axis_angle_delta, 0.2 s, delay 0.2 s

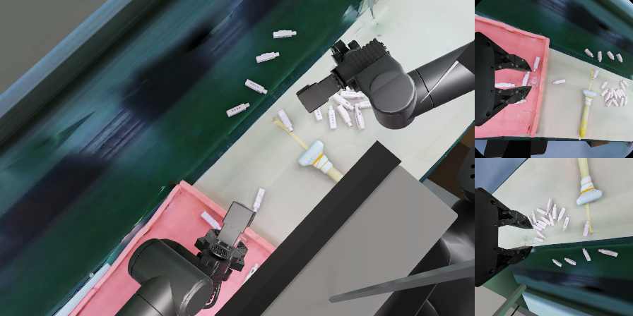R 364 -421 154, 23 -36 -90, 94 -15 31, 49. L 285 30 85, 14 -36 -92, -97 -25 -5, 42. Camera 160 135 1331, 18 -19 -96, -73 -69 0

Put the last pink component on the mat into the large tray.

right position: 0.0 0.0 0.0; rotation: 0.27 0.76 0.59 0.2; gripper: 5.0
left position: 2.1 -11.8 -3.8; rotation: -0.59 0.07 0.81 11.0; gripper: 4.2
